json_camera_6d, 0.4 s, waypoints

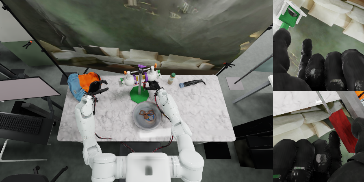R 76 -50 1280, -92 22 33, 6 90 -42, 31, tips -27 -145 182, -20 -177 177, -14 -128 91, -2 -131 77, 6 -133 70. L -225 -38 1051, 91 -5 41, -25 -87 43, 28, tips -34 145 195, -17 171 192, -29 126 96, -17 127 82, -2 122 75. Camera 1313, 0 -43 -90
{"right": {"position": [0.076, -0.050, 1.280], "rotation": [0.385, 0.369, 0.846, 0.063, 0.904, -0.423], "gripper": 0.031, "thumb": [-0.027, -0.145, 0.182], "index": [-0.020, -0.177, 0.177], "middle": [-0.014, -0.128, 0.091], "ring": [-0.002, -0.131, 0.077], "little": [0.006, -0.133, 0.070]}, "left": {"position": [-0.225, -0.038, 1.051], "rotation": [-0.333, 0.496, 0.802, -0.245, -0.867, 0.435], "gripper": 0.028, "thumb": [-0.034, 0.145, 0.195], "index": [-0.017, 0.171, 0.192], "middle": [-0.029, 0.126, 0.096], "ring": [-0.017, 0.127, 0.082], "little": [-0.002, 0.122, 0.075]}}

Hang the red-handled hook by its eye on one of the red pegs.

{"right": {"position": [0.135, -0.040, 1.260], "rotation": [0.385, 0.380, 0.841, 0.051, 0.901, -0.431], "gripper": 0.034, "thumb": [-0.026, -0.146, 0.182], "index": [-0.020, -0.176, 0.177], "middle": [-0.014, -0.128, 0.091], "ring": [-0.002, -0.131, 0.077], "little": [0.006, -0.133, 0.070]}, "left": {"position": [-0.225, -0.038, 1.051], "rotation": [-0.327, 0.494, 0.806, -0.243, -0.868, 0.433], "gripper": 0.031, "thumb": [-0.033, 0.146, 0.195], "index": [-0.016, 0.171, 0.192], "middle": [-0.029, 0.126, 0.096], "ring": [-0.017, 0.127, 0.082], "little": [-0.002, 0.122, 0.075]}}
